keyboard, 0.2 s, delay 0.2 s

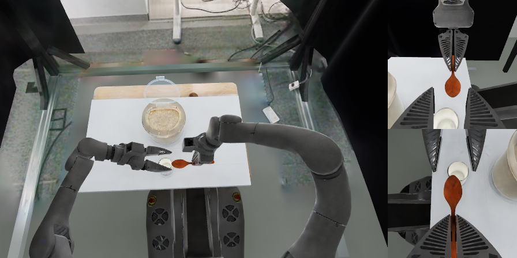R 17 1113 399, -26 97 -1, -4 0 100, 8. L -96 1096 396, 86 51 5, 5 0 -100, 68. Camera 1240, 1 89 45, 100 -1 0

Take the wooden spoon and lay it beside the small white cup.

R> x8 L> d11 f6 w2
